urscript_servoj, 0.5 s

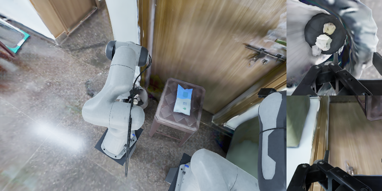R joints -4 -63 -8 -161 -2 126 -8, 345 -292 965, 47 2 -88, 2 100 4, 87. L joints 20 76 9 -106 -99 163 90, 320 486 256, 6 -12 -99, -49 86 -13, 62. Camera -118 28 1500, 39 22 -89, 49 -87 0
servoj([-0.0757, -1.1025, -0.1349, -2.8065, -0.0425, 2.1927, -0.1371]) # right
rq_move(1) # right
servoj([0.3522, 1.3231, 0.1570, -1.8479, -1.7226, 2.8371, 1.5721]) # left
rq_move(75) # left

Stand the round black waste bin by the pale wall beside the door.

servoj([0.3531, 1.4173, 0.1519, -1.7464, -1.7219, 2.8453, 1.5540]) # left
rq_move(74) # left
